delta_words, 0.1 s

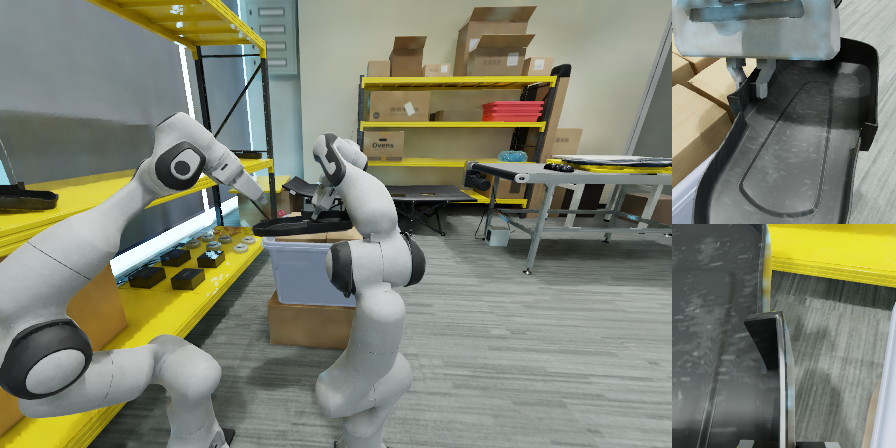R -77 277 909, -45 86 -25, -21 17 96, 5. L -223 177 761, 55 72 41, 55 5 -83, 48. Camera 943, 0 32 95, 100 0 0

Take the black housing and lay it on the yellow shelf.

R up 4 near 6 ccw 10 tipright 2 close 5 L right 39 down 12 near 12 tipaway 1 cw 11 tipright 1 open 3
